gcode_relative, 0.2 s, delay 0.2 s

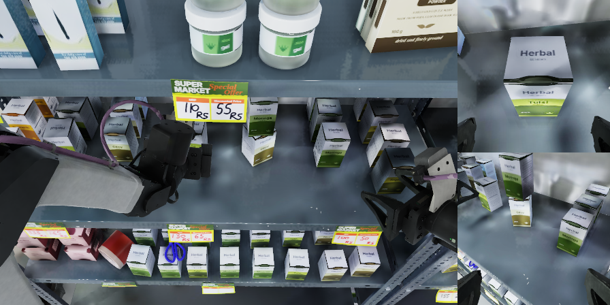R 245 -224 190, 78 54 -32, 57 -82 -1, 78. L 402 137 96, 85 -8 -52, -11 -99 -1, 85. Camera -82 34 672, 63 1 -77, 1 -100 0

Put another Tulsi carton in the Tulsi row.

T1 G91 G1 X0.0 Y0.0 Z0.0 A0.0 B0.0 C0.0 S78.5
T2 G91 G1 X21.7 Y-4.6 Z-11.9 A0.0 B0.0 C0.0 S86.1
